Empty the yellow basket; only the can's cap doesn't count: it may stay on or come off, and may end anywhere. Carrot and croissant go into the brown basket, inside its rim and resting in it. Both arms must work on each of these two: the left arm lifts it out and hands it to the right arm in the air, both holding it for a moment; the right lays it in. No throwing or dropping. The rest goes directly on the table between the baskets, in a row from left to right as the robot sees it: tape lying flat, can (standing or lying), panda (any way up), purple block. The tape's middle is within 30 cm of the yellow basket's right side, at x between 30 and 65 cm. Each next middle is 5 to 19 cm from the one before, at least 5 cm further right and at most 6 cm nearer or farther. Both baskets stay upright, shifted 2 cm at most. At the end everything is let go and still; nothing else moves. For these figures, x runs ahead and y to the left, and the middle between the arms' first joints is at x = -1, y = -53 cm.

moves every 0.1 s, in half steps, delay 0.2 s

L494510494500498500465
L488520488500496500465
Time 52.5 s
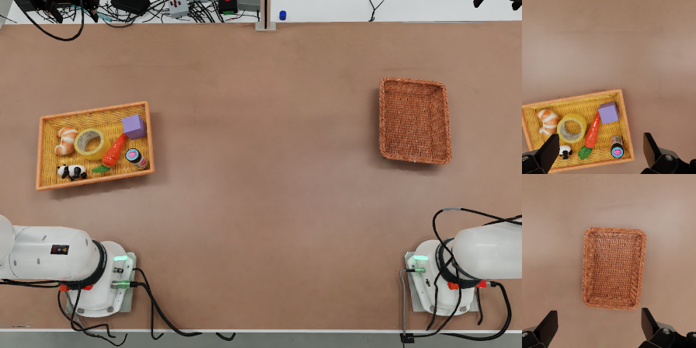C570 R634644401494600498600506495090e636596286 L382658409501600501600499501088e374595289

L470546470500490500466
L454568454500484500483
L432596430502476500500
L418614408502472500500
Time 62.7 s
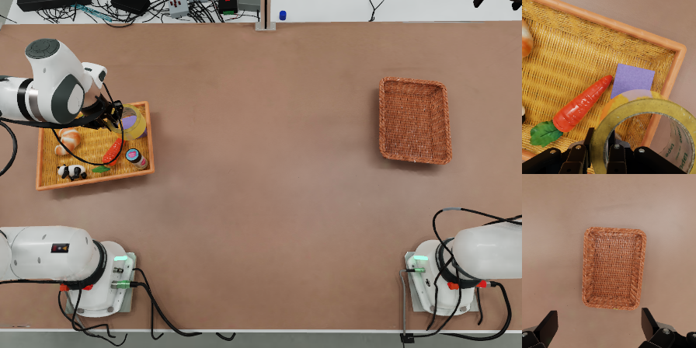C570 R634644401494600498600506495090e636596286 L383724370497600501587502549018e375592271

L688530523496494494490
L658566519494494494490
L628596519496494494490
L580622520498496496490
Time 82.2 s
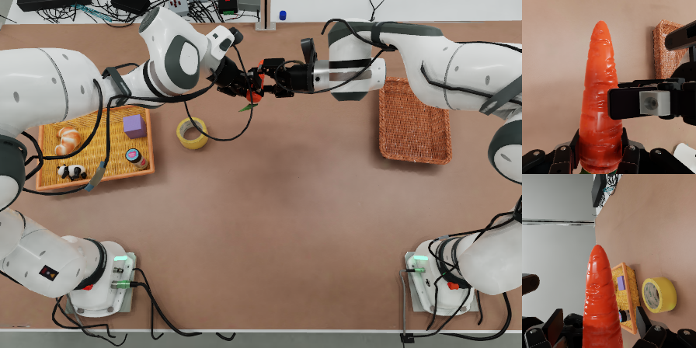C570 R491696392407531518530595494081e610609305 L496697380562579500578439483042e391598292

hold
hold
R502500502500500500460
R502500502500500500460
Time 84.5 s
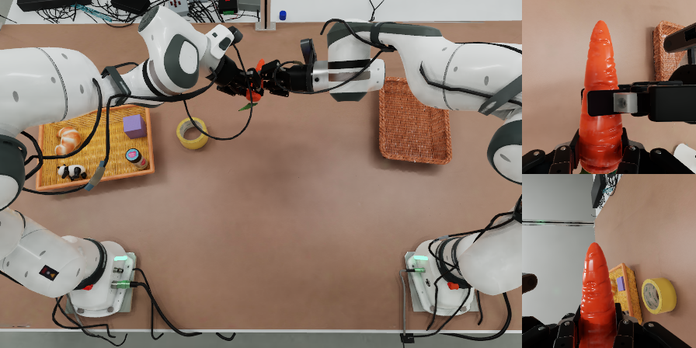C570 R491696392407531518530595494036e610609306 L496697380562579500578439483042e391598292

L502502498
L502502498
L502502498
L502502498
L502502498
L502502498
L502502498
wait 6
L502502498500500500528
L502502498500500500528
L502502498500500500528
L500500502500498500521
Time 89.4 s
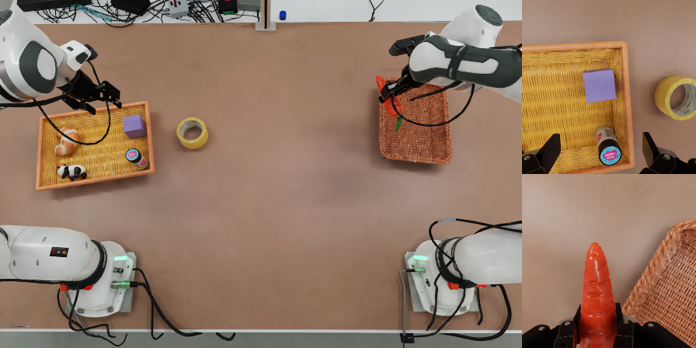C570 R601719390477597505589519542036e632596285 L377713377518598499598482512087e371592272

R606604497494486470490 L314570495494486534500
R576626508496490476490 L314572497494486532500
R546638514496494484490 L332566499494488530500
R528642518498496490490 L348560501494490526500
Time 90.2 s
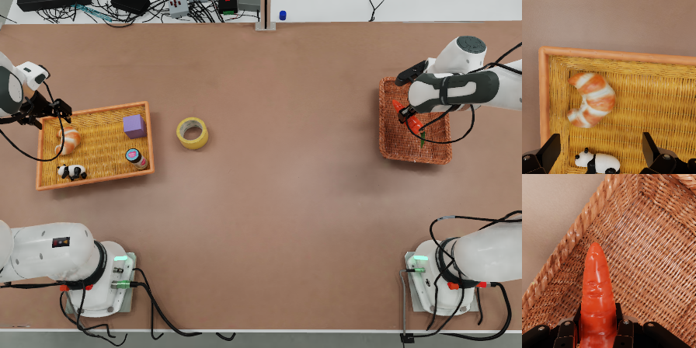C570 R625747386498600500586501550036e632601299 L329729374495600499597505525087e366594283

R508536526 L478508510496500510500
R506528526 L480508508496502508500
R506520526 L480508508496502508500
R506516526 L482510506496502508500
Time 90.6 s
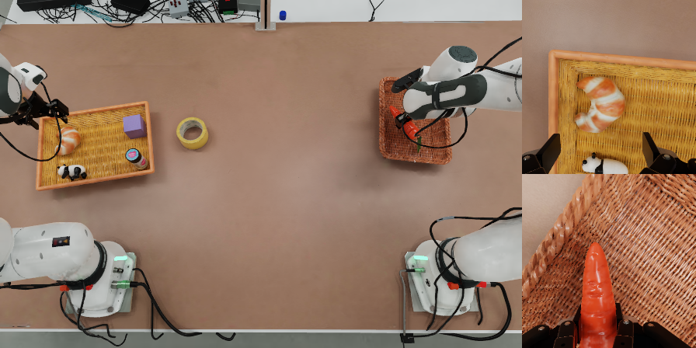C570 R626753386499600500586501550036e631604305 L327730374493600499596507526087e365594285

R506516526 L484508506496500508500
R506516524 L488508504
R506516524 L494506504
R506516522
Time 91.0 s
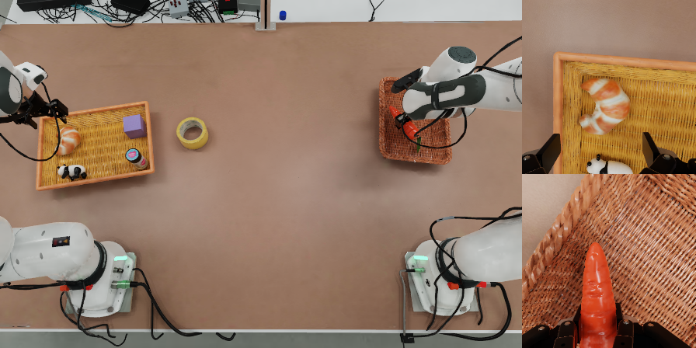C570 R626754386499600500586501550036e631604306 L325730375490599497596510526087e365594286

R506512516
R504508510 L502496500
R502502504 L502496498
L502496498
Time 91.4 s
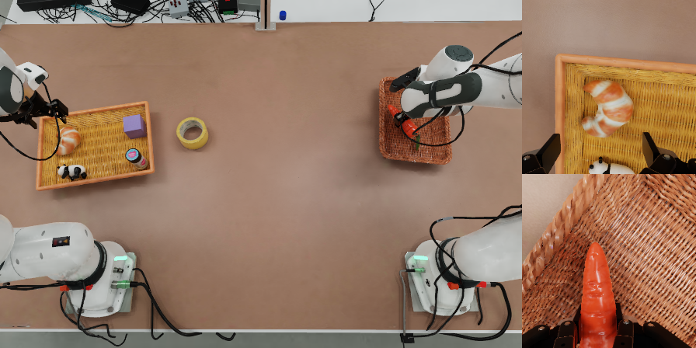C570 R626756389500600500586500551036e631606308 L324731375489599497596512526087e365595288

R502496496 L502496498
R502496496 L504496498
R500496496 L504496498
R500496496 L502496498
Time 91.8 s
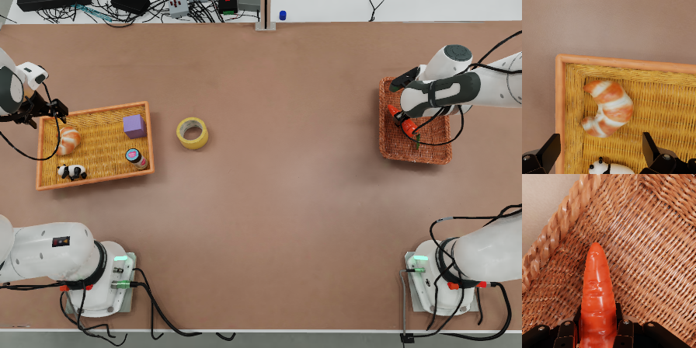C570 R626756390500600500586500551036e631606309 L324731375489599497596512526087e365595288

R498496496 L502496498
R498496496 L504496498
R498496496 L502496498
R498496496 L502496498
R498496496 L504498498
R498496496 L504498496
R498496496 L504500496
R498496496 L504502496
R498496496 L504502496
R498496496 L502502496
R498496496 L502500496
R498496496
R500496496
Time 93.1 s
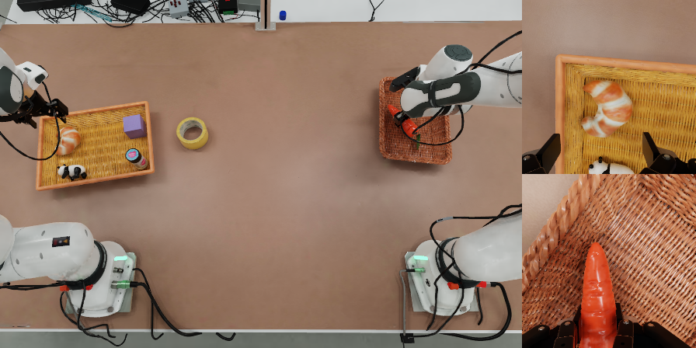C570 R626756390500600500586500551036e631606309 L324731375489599497596512526087e365595288

R500498496
R500498496
hold
hold
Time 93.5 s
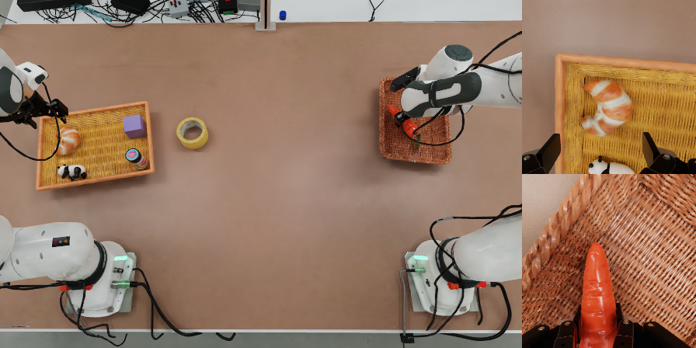C570 R626756389500600500586500551036e631606309 L324731375489599497596511526087e365595287

hold
hold
hold
R500500500500500500527 L500514500
R500500500500500500527 L500526502
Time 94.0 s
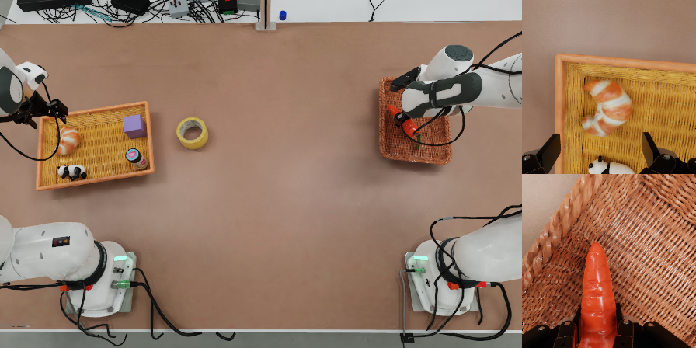C570 R626756389500600500586500551036e631606308 L324731375489599497596511526087e365595287

R500500500500500500527 L500560504
R500500500500500500519 L498590508502498500500
R500500500500500500505 L496610510
L494620510
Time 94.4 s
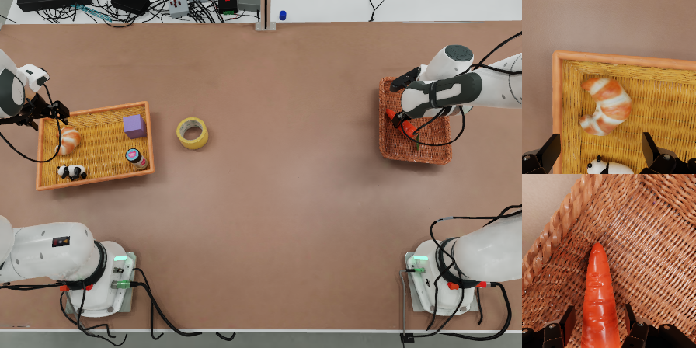C570 R626756389500600500586500551060e631606308 L325733374489599497596511526087e364595289

R500490500 L492608512
R500478500 L492592514
R500446500 L492576514
R500418498 L492564516
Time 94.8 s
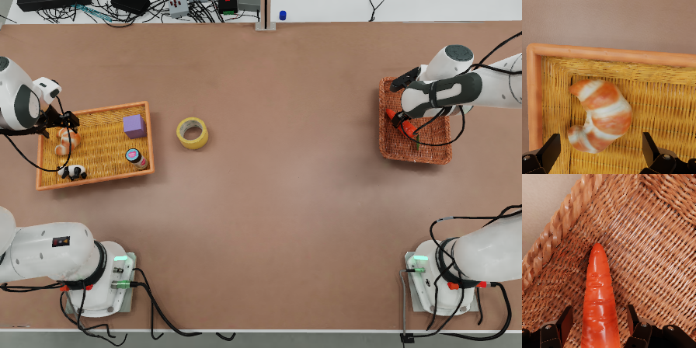C570 R626755389500600500586500551063e631605307 L325747374489599497596512526087e363599298

R500388496 L492550518
R502368496 L492540520
R504364496 L492530520
R504370498 L492522520
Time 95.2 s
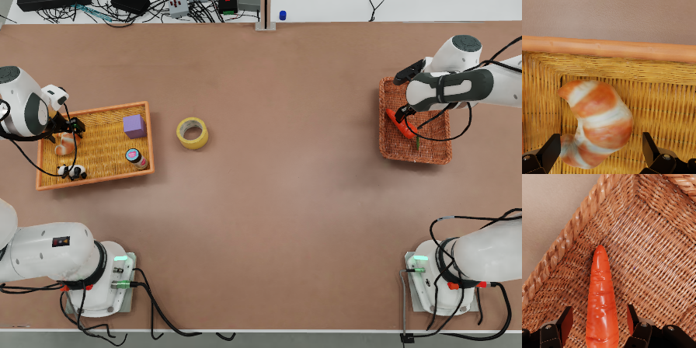C570 R626745389500600500586500552063e632602301 L326754373488599497596512525087e362601304

R506402500 L490520518
R506432504 L490518518
R506466508 L492518514
R506488510 L494516510
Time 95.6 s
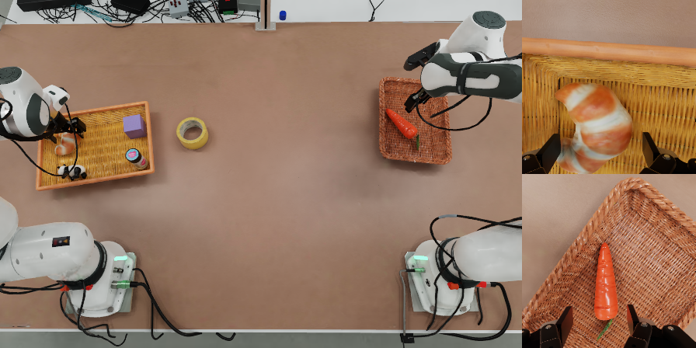C570 R625726388499600501585500552063e634597288 L325755374488599497596512526087e362602306

R506500512 L496510506
R506502512
R506502512
R506502514 L502494498
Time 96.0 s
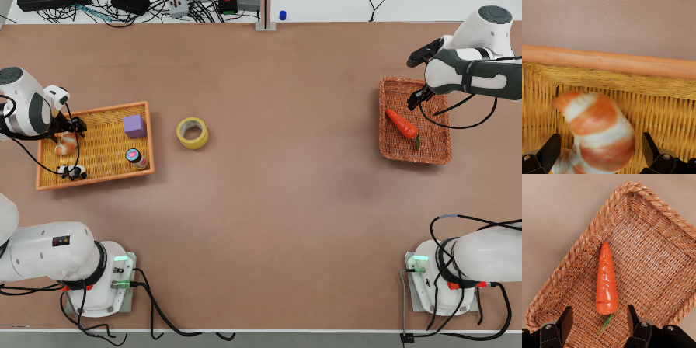C570 R625723387499600501585500552063e634596285 L324758376489599497595511528087e361604308

R504502514 L502494496
R502504514 L502494496
R500506512 L502494496
R500510508 L502494496
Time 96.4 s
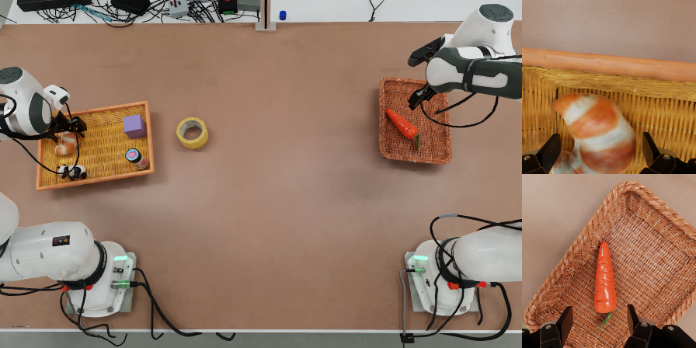C570 R626722388500600501586500551063e634596285 L324758376489599497596511527087e361605309

R498508504 L502494496
R498504502 L502494496
L502494496
L502494496
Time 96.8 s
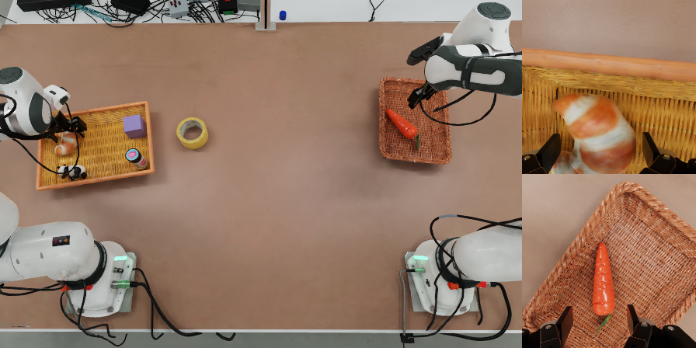C570 R626723389500600500586500551063e634596287 L324758376489599497596511527087e361604309

R498496498 L502496494
R500496498 L502498494
R500498496 L502500492
R500498496 L502500494
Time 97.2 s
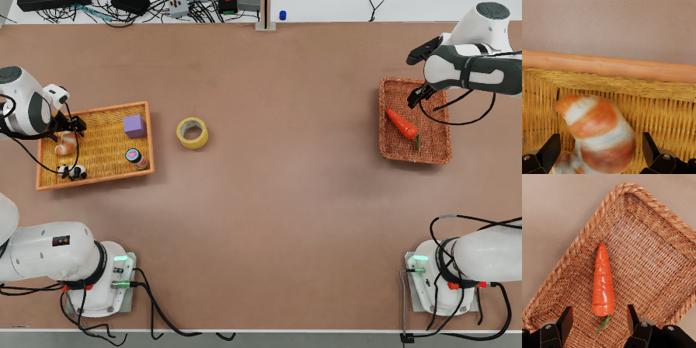C570 R626723390500600500586500551063e634597288 L324758376489599498596511527087e361604308

R500498496
R500498496
R500498496
R500498496
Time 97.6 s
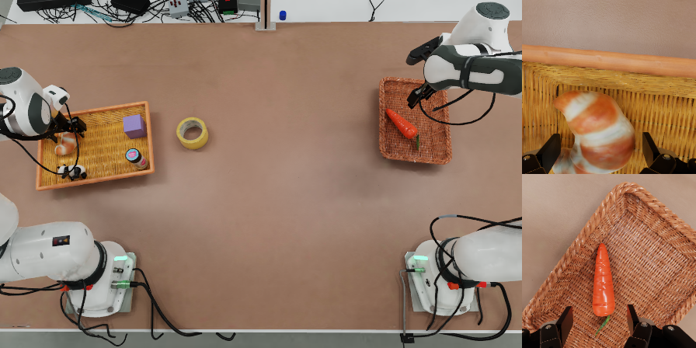C570 R626723390500600500586500551063e634597288 L325758375489599497596511527087e361604308

R500498496
R500498496
R500498496
R500498496 L500500500498500500460
R500498496 L500500500498500500460
R500498496 L500500500498500500460
R500498496 L500500500498500500460
L500502500498500500460
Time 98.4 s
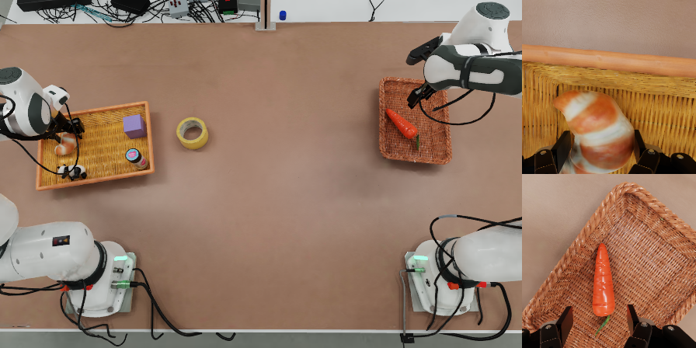C570 R626723390500600500586500551063e634597287 L325758375489599498596511527063e361604308

L500502500498500500460
L500502500498500500460
hold
hold
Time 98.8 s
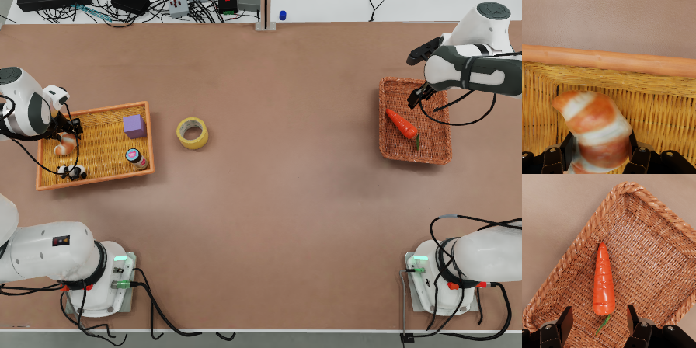C570 R626723389500600500586500551063e634596287 L325757375489599497596511527057e361604308

hold
hold
L498488504
L498476504
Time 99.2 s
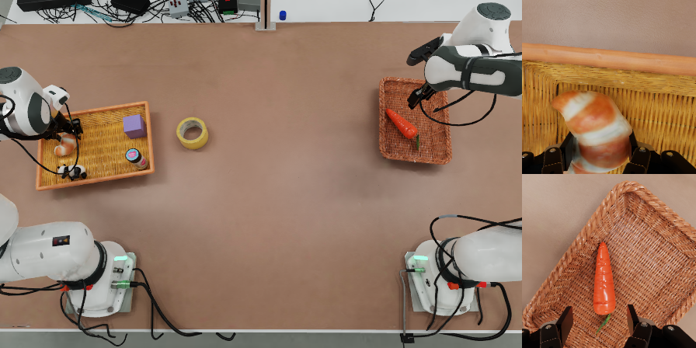C570 R626723389500600500586500551063e634596287 L325758375489599497596511527057e361604308

L500438504
L500402504
L510358504504502500490
L520328502504506498490
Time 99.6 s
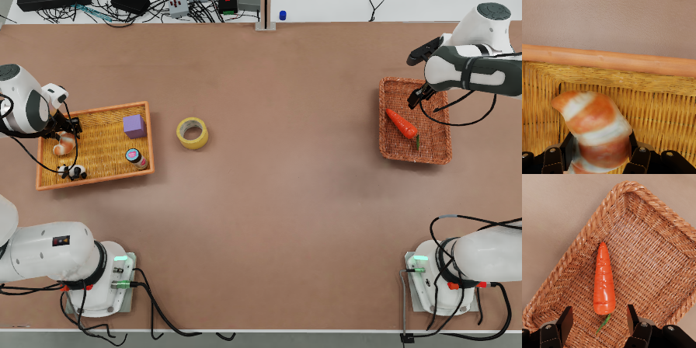C570 R626723389500600500586500551063e634596287 L325755375490599495596511527057e362602305

R492498502500500504527 L566344500504516494490
R484496502500502506527 L610370499504524490490
R460490502500504514526 L654416501506530484490
R436484502500508524512 L682450501506534482490
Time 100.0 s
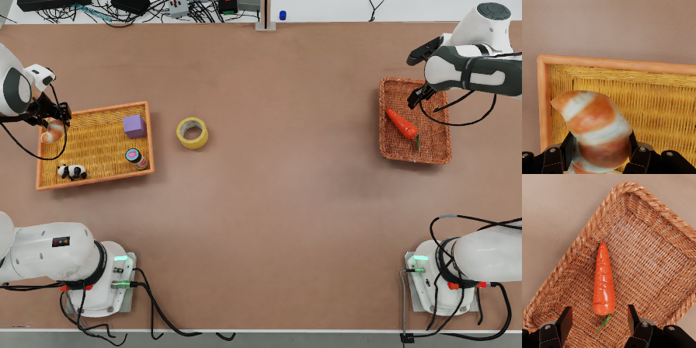C570 R626723389500600500586500552071e634596287 L329733377492600496597509523057e365596290

R400474505498512536500 L688470499506536480490
R376466505498514544500 L684476499506538480490
R358460507496512550500 L678472501508538482490
R348454507494512552500 L674468503510536482490
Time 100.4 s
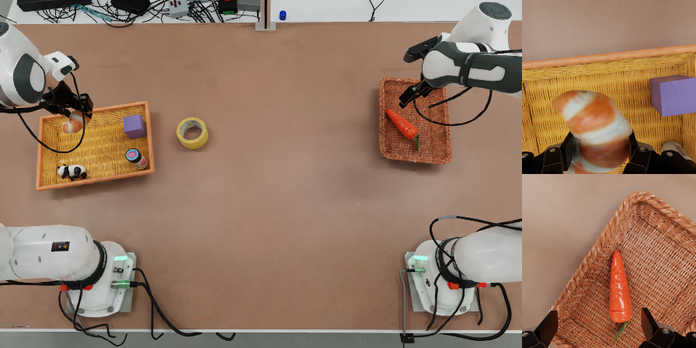C570 R617722389490600500588509546090e634596286 L356723378501600498600499505057e370593280

R342452509492512556500 L674464503512536482490
R340450509492512556500 L674464503512536482490
R340450511490510558500 L674464505512536482490
R340454513490510558500 L672462509514536482490
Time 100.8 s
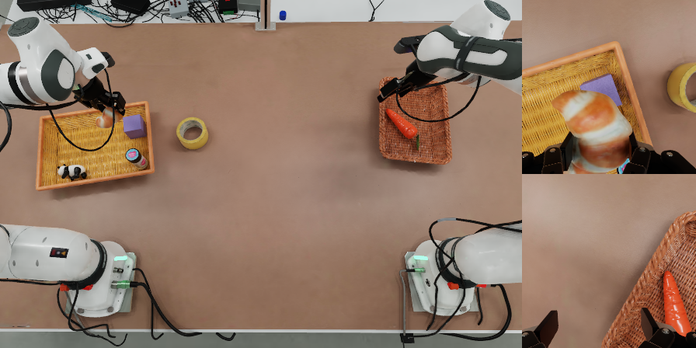C570 R596716389466594501588531536090e632596285 L385719379512599501598489485057e373592276

R338456515488510558500 L672462517516534482490
R338460521488510558500 L672462521516534482490
R336464525488508558500 L674464527518534482490
R334466529486508558500 L674468531520534482490
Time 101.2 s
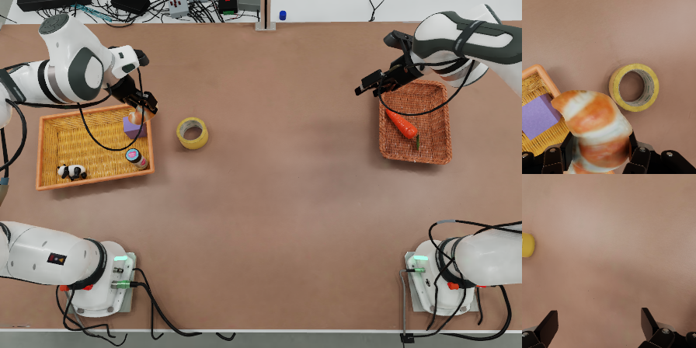C570 R573709387442581500579556527090e631596285 L413713378522598502591480465057e375592275

R334466531486506558500 L676476537520532482490
R334466533486506558500 L680482541520532482490
R334464533486506558500 L682484543520530482490
R334462535486506560500 L684484545522530482490
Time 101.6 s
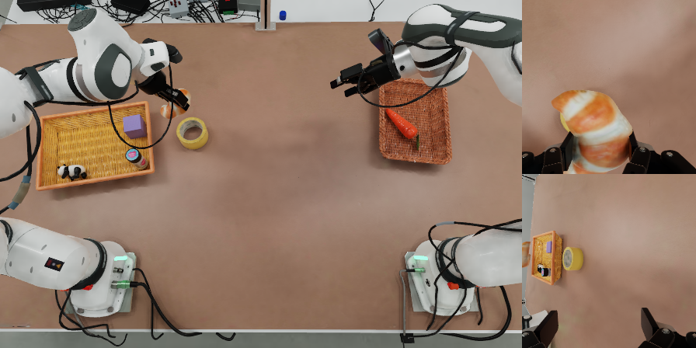C570 R551702387423563499562576517090e628598290 L440706378532595504580475446057e378592276

R338462535486506558500 L684484545522530482490
R344462537486506556500 L684484545522530482490
R364468539490504550500 L668486545520526484490
R382472539492504544500 L650490545520522484490
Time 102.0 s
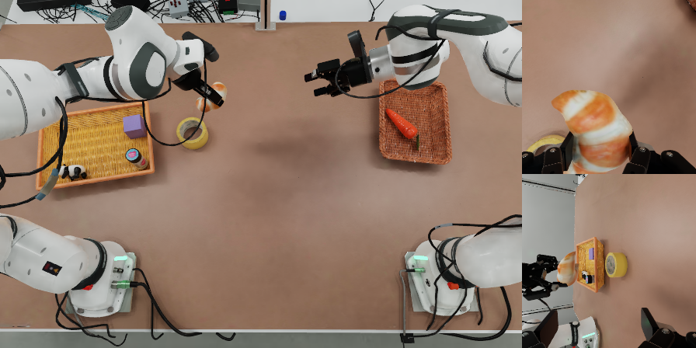C570 R528697387409541498541591506090e624601297 L468701379542591507566475429057e384594282

R412478538496504536500 L612496541516514488490
R436480538498504530500 L580500540512508490490
R458484536502504522500 L546504536508502494490
R472484534504504518500 L524506532506498496490
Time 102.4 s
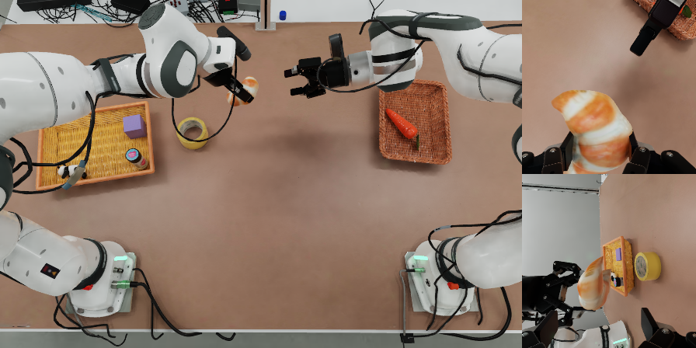C570 R513694387403526496526597499090e620605304 L489698381548587507554477419057e389597289

R478486532504504514500 L512506530504496496490
R480486528506504514500 L508508526504496496490
R480488528504504514500 L508508526504496498490
R480488528504504514500 L508508524504496498490
